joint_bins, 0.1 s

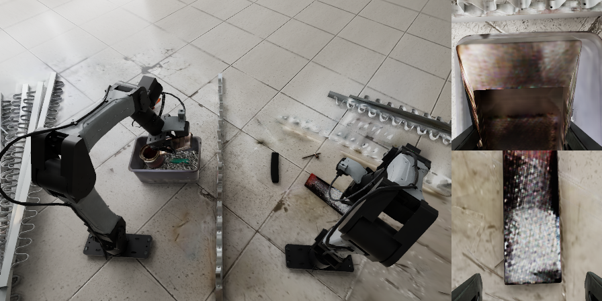R joints -40 77 52 -64 -15 -90, 189 -410 93, 18 19 -97, 77 -64 1, 76. L joints -13 95 79 -66 24 72, 301 165 151, 3 -43 -90, -100 -4 -1, 57. Camera -171 -26 828, 56 2 -83, 6 -100 1

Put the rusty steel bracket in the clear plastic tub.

130 133 120 142 128 130 244 127 131 119 137 125 128 43
